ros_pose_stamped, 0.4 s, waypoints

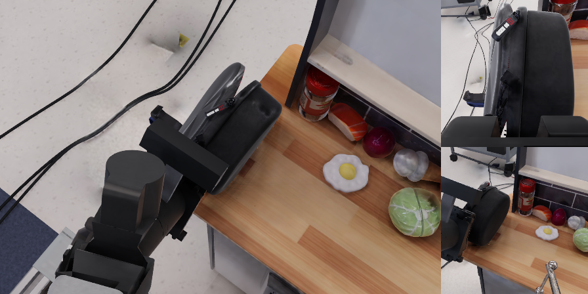R 208 74 17, 77 15 -62, 11 -99 -11, 9. Camera 66 -108 785, 27 22 -94, 63 -77 0
pose: {position: {x: 0.2082, y: 0.0742, z: 0.0174}, orientation: {x: -0.899, y: -0.023, z: -0.431, w: 0.074}}
gripper: {position: 0.0090}

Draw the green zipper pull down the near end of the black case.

pose: {position: {x: 0.2090, y: 0.0703, z: 0.0188}, orientation: {x: -0.900, y: -0.022, z: -0.430, w: 0.065}}
gripper: {position: 0.0247}
